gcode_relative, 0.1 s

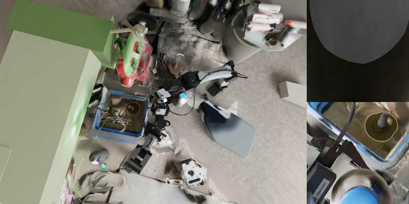R 183 18 278, 14 62 -77, 98 -22 0, 69. L 184 22 142, 70 -69 -19, -71 -71 -1, 74. Camera 70 182 1502, 10 -9 -99, -66 -75 0

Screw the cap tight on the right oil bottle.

T1 G91 G1 X0.3 Y0.1 Z0.4 A-0.1 B-0.1 C0.0 S26.8
T2 G91 G1 X0.0 Y0.0 Z0.0 A0.0 B0.0 C0.0 S34.6
